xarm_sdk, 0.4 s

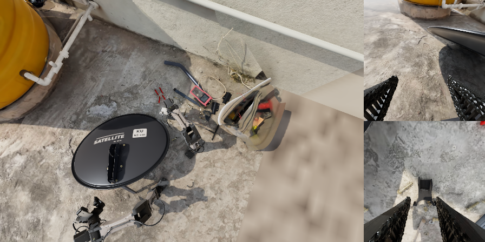R 339 -298 59, 11 8 -99, 54 -84 -1, 51. L 278 497 297, 83 -4 -55, -1 -100 4, 94. Camera 95 -166 1301, 12 -12 -99, -74 -68 0
right.set_servo_cartesian([339.3, -298.4, 59.0, -179.5, -8.1, 32.6])
right.set_gripper_position(464)
left.set_servo_cartesian([277.9, 496.9, 297.1, 175.6, -56.3, 2.8])
left.set_gripper_position(850)

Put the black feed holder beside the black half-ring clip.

right.set_servo_cartesian([338.7, -300.1, 50.2, -179.1, -9.1, 33.3])
right.set_gripper_position(472)
left.set_servo_cartesian([277.9, 496.9, 297.2, 175.7, -56.4, 2.7])
